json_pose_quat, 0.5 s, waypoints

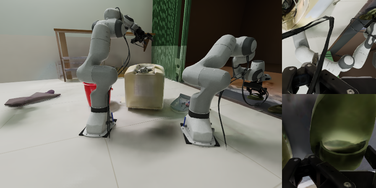R 500 -947 80, 24 -33 -91, 84 53 3, 76. L 534 23 532, -40 -70 -59, 69 -66 31, 88. Camera -761 -46 485, 94 11 -32, 12 -99 0
{"right": {"position": [0.500, -0.947, 0.080], "rotation": [0.191, 0.474, 0.855, -0.088], "gripper": 0.076}, "left": {"position": [0.534, 0.023, 0.532], "rotation": [0.299, 0.844, 0.286, -0.341], "gripper": 0.088}}

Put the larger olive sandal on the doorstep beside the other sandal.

{"right": {"position": [0.508, -1.019, 0.035], "rotation": [0.233, 0.508, 0.816, -0.146], "gripper": 0.035}, "left": {"rotation": [0.299, 0.844, 0.289, -0.340], "gripper": 0.087}}
